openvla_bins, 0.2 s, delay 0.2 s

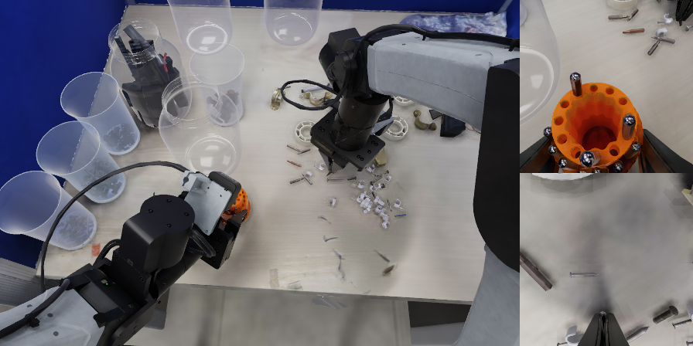R 133 -13 617, -4 50 86, 72 61 -32, 4. L -53 55 555, 45 -37 81, 84 48 -25, 53. Camera 564, -2 -44 -90

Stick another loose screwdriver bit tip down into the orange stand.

129 126 123 127 129 127 0 128 128 128 128 128 128 110
